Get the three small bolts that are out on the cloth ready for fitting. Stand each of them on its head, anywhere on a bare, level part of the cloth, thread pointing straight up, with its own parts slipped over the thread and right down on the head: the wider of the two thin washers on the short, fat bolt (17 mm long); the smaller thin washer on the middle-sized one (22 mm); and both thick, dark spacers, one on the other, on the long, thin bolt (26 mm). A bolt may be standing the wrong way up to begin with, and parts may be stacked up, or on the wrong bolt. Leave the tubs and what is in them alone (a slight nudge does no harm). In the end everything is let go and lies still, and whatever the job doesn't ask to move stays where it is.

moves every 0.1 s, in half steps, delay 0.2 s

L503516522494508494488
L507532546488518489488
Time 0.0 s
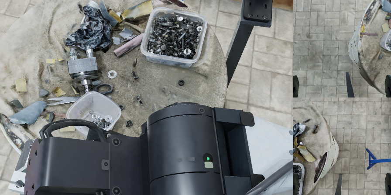C565 R509621448451587509520500598098 L478623273455589509519500598098

L509544563482522485482
L509550563482520485487
L508550559481516488494
L502532535487508494500
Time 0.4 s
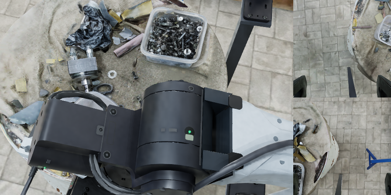C565 R509621448451587509520500598098 L481631285465593508534504594074

L500530538488508496487
L501536546487510494487
L505546564486516490494
L500534542489508493500
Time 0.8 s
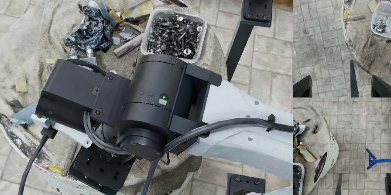C565 R509621448451587509520500598098 L482636292469595506542508591062

L500534542490508495488
L500536551490510497488
L505546564489516493494
L502536544491510492500
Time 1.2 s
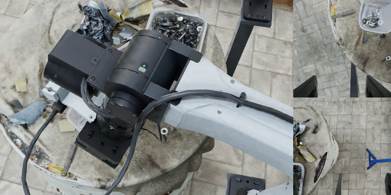C565 R509621448451587509520500598098 L483642301475597503550510586050

L497528547494508496487
L494522561496512499487
L494526580497516499494
L490514558498510501500
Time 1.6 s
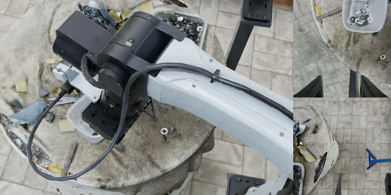C565 R509621448451587509520500598098 L485649310481598500557511581038

L490512556500510500487
L489512565501512502488
L493524578499516498494
L494518561499512498500
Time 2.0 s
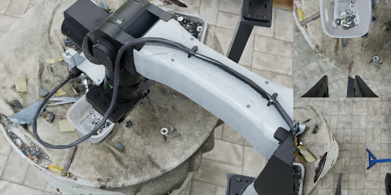C565 R509621448451587509520500598098 L486655319486599498564511576026

L492518564501512497492
L494518574503514497493
L498530585502518495500
L498524568502514495500
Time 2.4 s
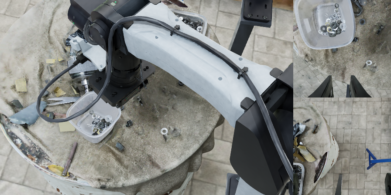C565 R509621448451587509520500598098 L486662328490599494570511570018

L498522568504514494500
L499522577506516494500
L503532590505522490500
L506526572505518490500
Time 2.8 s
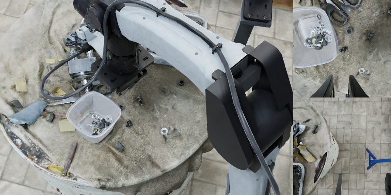C565 R509621448451587509520500598098 L487668337494599492575510565018

L505528570504520488500
L506526574504522488500
L508536584504526486500
L512530566504522486500
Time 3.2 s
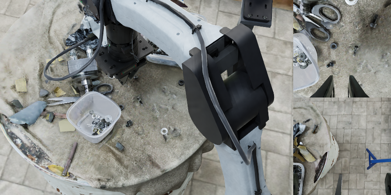C565 R509621448451587509520500598098 L487675348499600491581506558018

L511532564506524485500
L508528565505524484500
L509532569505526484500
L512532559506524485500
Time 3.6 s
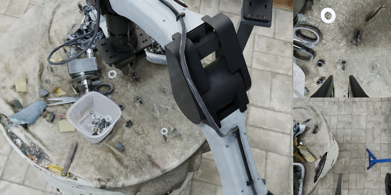C565 R509621448451587509520500598098 L489682356506599489587500549018

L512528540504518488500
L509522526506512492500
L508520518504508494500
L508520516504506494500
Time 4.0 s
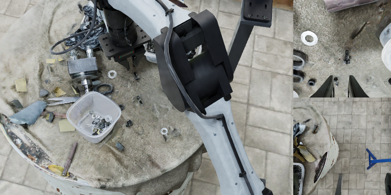C565 R509621448451587509520500598098 L490688361512598486591495542018

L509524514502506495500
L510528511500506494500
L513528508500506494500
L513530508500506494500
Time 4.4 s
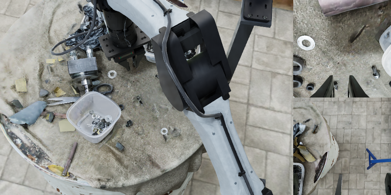C565 R509621448451587509520500598098 L490690362512598486591495541018

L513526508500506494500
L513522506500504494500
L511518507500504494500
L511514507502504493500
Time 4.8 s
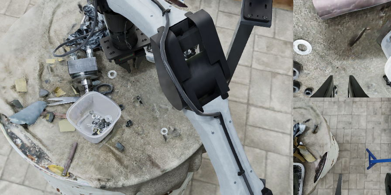C565 R509621448451587509520500598098 L491692362513598485591494541018

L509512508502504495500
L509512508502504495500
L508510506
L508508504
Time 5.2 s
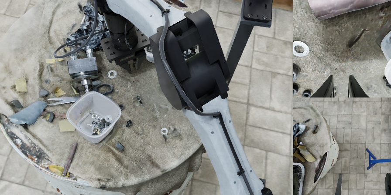C565 R509621448451587509520500598098 L491693362514598486591493540018

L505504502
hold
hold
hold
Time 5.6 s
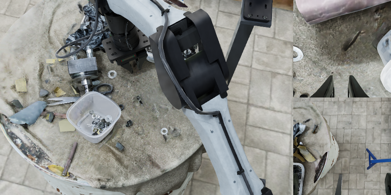C565 R509621448451587509520500598098 L492694363515598486592491539018

hold
L506498498499484503500
L514494497499468503500
L526488495499454504500
L529472498504446505500
L530454502507442508500
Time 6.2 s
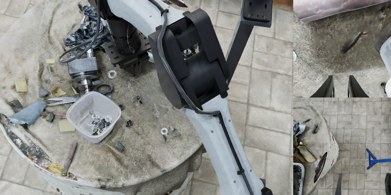C565 R509621448451587509520500598098 L495699361517597484588492547018

L532444506507440508500
L532444506507440508500
L532446506506438506500
L531448504506438506500
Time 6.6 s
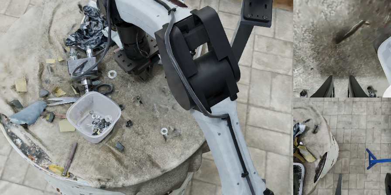C565 R509621448451587509520500598098 L501698360519597488573494568018

L531450504506438506500
L531452504504438505500
L531454504504438505500
L527460504504438505500
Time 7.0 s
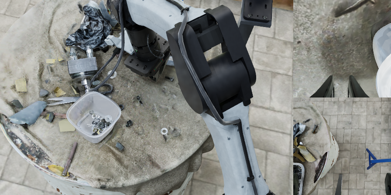C565 R509621448451587509520500598098 L508696358521597493549496587018

L524464502503438503500
L512472504505452502500
L504478507505466502500
L499482509506480504500
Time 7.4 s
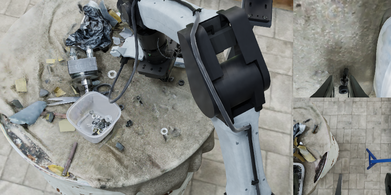C565 R509621448451587509520500598098 L512696358522597497527497596018

L498482507506486504500
L498486507506490504500
L498488505506490504500
L496484506506492504500
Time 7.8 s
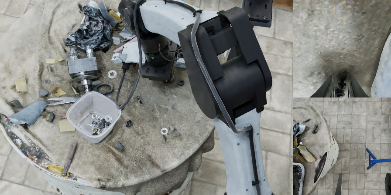C565 R509621448451587509520500598098 L512698358522597498521497598018

L498480505506494504500
L496476506506494504500
L496476506506496504500
L496476506506496504500
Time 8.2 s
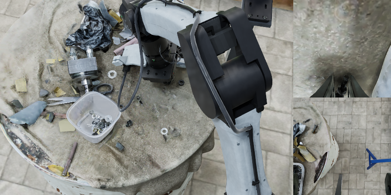C565 R509621448451587509520500598098 L512699358522597498520497598018

L496476506506496504500
L496476506506496504500
L496478506505496502500
L496486506
L499494503
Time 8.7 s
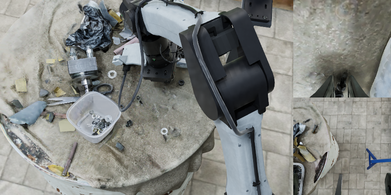C565 R509621448451587509520500598098 L512697358521598501518495598018

hold
hold
L499504503500502500500
L499510503
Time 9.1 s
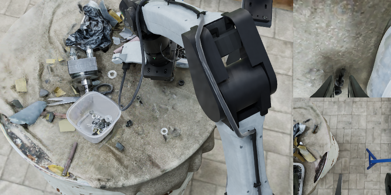C565 R509621448451587509520500598098 L512696359521598501517495598018

L499512503500504500500
L501518502
L502524499
L503524497
L506522492495504498500
L506520492495504498500
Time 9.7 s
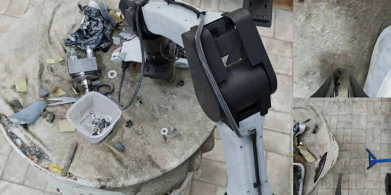C565 R509621448451587509520500598098 L511697360520598503517493598018

L504520492495504498500
L504520492495504498500
L506520492495504498500
L504520492
L504520494
L502518495
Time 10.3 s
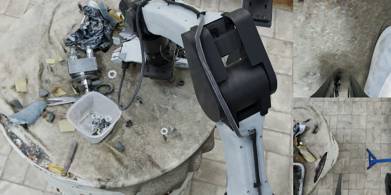C565 R509621448451587509520500598098 L512697360520598503518493598018

L503512497
L501506497
hold
hold
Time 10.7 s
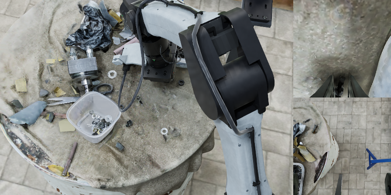C565 R509621448451587509520500598098 L512699359521598501519495598018

L500500500500500500487
L498500501500500500487
hold
hold
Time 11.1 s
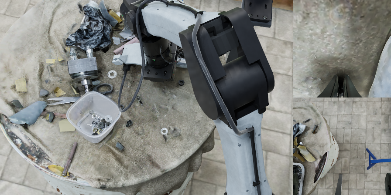C565 R509621448451587509520500598098 L512699359521598501519495598005

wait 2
L498488501503500501507
L498476501
L496466501511504507500
L493456504520508514500
L492452501529514522500
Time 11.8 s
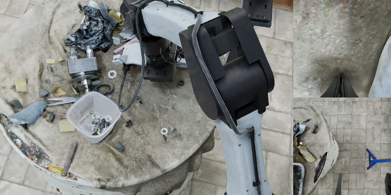C565 R509621448451587509520500598098 L512699359521598501520494598005

L487448500533518529500
L484448501536520532500
L481452500535522534500
L482458498532522538500
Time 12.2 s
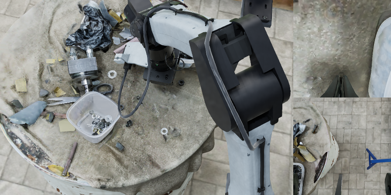C565 R509621448451587509520500598098 L511696360510598519530479593005

L482460496530522538500
L480460496530522538500
L480460496529522541500
L479460495529520541500
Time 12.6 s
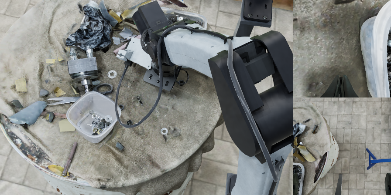C565 R509621448451587509520500598098 L509695360498594533542471586005

L477462493528520543500
L477464495526518544500
L477464493524518545500
L476466491524516545500
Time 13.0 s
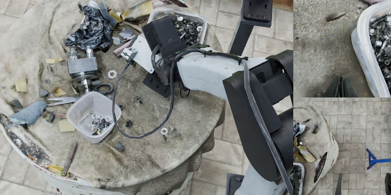C565 R509621448451587509520500598098 L507693360484586549557467575005

L474466492524516545500
L474468492523514547500
L474470492521514548500
L475472489519512549500
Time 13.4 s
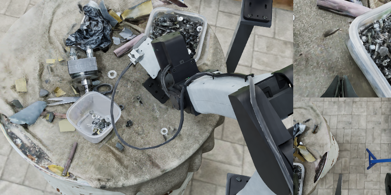C565 R509621448451587509520500598098 L505692360473572563571471564005

L475474489518510547500
L475484489516506547500
L476498485513504544500
L481512483509502544500
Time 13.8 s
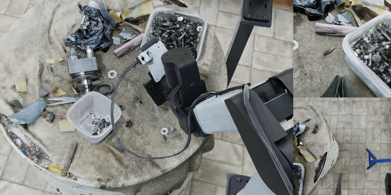C565 R509621448451587509520500598098 L502687361462551577582480554005

L484514484509502544500
L485520486502500531500
L488528485493498517500
L488516489495496510500
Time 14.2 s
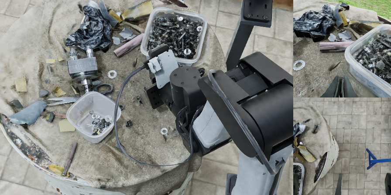C565 R509621448451587509520500598098 L501689361455535582586494550005

L485506493501496508500
L487508492503496508500
L487512492502496506500
L487508492499496504500
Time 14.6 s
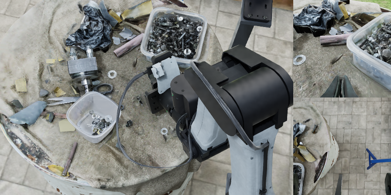C565 R509621448451587509520500598098 L501692360454534582587498549005

L485500493
L485490494503494503500
L486488496503494503500
L486490496503494501500
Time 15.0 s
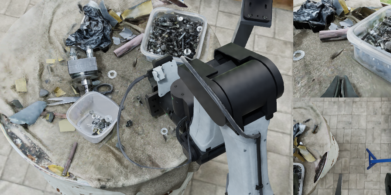C565 R509621448451587509520500598098 L501695360454535582587499549005

L486490496503494501500
L486490496
L490490497
L494490500
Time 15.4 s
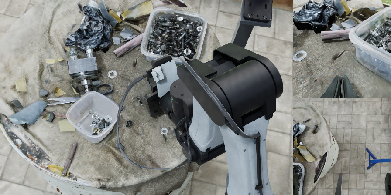C565 R509621448451587509520500598098 L500694359453535581586499550005

L496490501
L498490501
L499490503
L499492503
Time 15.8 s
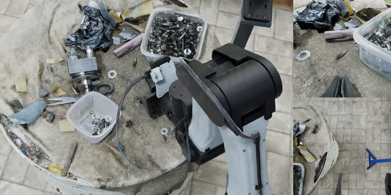C565 R509621448451587509520500598098 L499694359452535581586500551005

L501494502
hold
hold
hold
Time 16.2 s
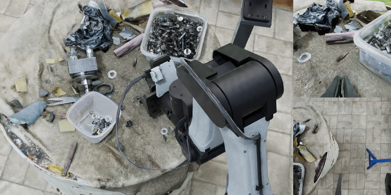C565 R509621448451587509520500598098 L499693359452533581586499551005

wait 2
L493498511503502503500
L488496519508502504500
L486496522508502504500
L489508518
L496520512
